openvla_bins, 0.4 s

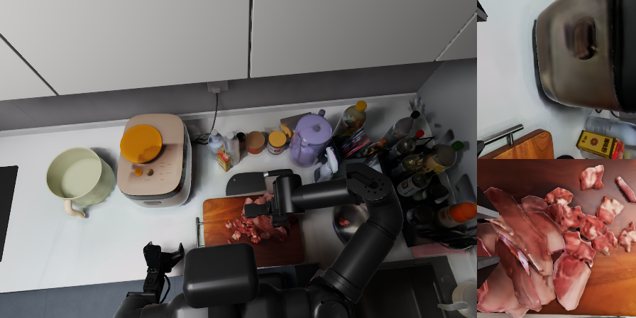R 141 231 1228, -3 39 92, -8 -92 39, 41. L -274 318 1205, 4 -54 84, 100 4 -2, 107. Camera 1342, -1 -38 -93

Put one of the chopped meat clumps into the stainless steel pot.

69 172 127 128 121 104 98 128 128 128 128 128 128 255
